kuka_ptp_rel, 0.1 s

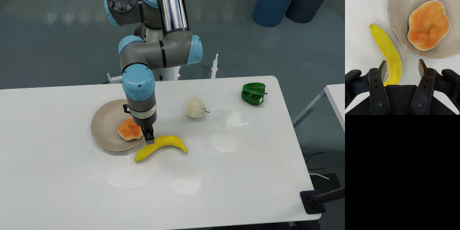R joints 116 -106 -105 -58 89 89, 555 125 86, 0 0 -100, -89 -45 0, 61. Camera 883 277 854, -47 -10 -88, -23 97 1

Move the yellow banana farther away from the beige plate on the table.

PTP_REL {A1 0.56, A2 -0.80, A3 0.24, A4 0.54, A5 0.00, A6 -2.63}
